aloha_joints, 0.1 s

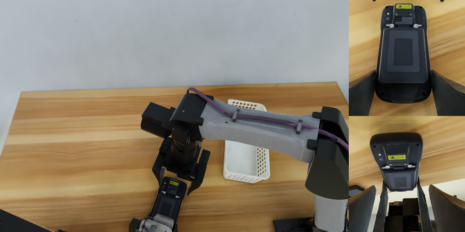R joints 61 119 101 -73 -10 84, 132 41 92, -17 5 -98, -40 -92 2, 73. L joints -114 94 35 -36 -70 -95, 49 81 39, 87 -36 -34, -38 -92 0, 72. Camera -52 85 725, 52 -8 -85, -8 -100 4
[-1.990, 1.642, 0.619, -0.626, -1.222, -1.658, 0.82, 1.067, 2.085, 1.755, -1.277, -0.171, 1.473, 0.84]

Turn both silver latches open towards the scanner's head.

[-1.994, 1.649, 0.619, -0.628, -1.260, -1.656, 0.35, 1.067, 2.087, 1.754, -1.275, -0.174, 1.469, 0.84]
